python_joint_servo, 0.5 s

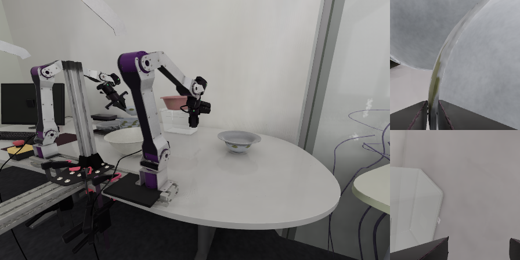R joints -9 78 50 -16 -23 70, 377 -278 180, 70 29 -65, -61 -24 -76, 39. L joints -4 98 83 -43 9 -77, 429 232 198, 51 -19 -84, 79 -27 55, 6. Camera -372 -583 348, 90 36 -27, 37 -93 0
right.servo_j([-0.152, 1.367, 0.880, -0.277, -0.396, 1.223])
right.gripper.move(0.039)
left.servo_j([-0.074, 1.709, 1.445, -0.756, 0.162, -1.341])
left.gripper.move(0.006)

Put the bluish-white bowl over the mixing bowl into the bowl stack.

right.servo_j([-0.115, 1.248, 0.616, 0.061, -0.107, 1.508])
right.gripper.move(0.040)
left.servo_j([0.032, 1.728, 1.301, -0.559, 0.095, -1.441])
left.gripper.move(0.000)
